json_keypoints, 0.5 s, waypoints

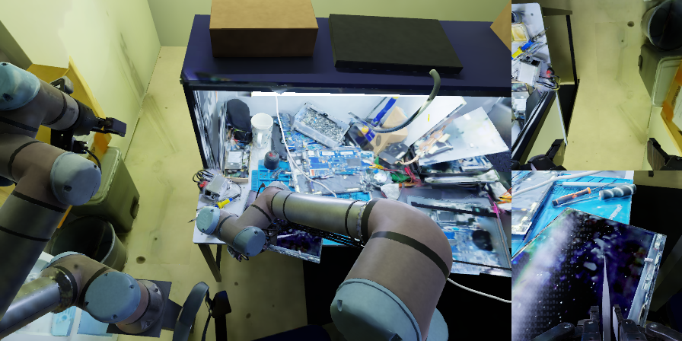R 253 -11 32, 17 -59 -79, -96 -26 0, 18. L 372 456 414, 46 2 -89, -2 100 1, 87. Camera -85 32 992, 54 3 -84, 8 -100 2
{"right": {"points": [233.1, 60.2, 127.0, 271.0, -6.0, 32.5, 234.8, -16.0, 32.4]}, "left": {"points": [316.6, 453.9, 520.3, 370.6, 509.8, 414.3, 372.5, 402.4, 413.0]}}

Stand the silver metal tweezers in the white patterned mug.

{"right": {"points": [233.3, 57.9, 118.8, 271.2, -8.2, 24.3, 234.7, -18.3, 24.3]}}
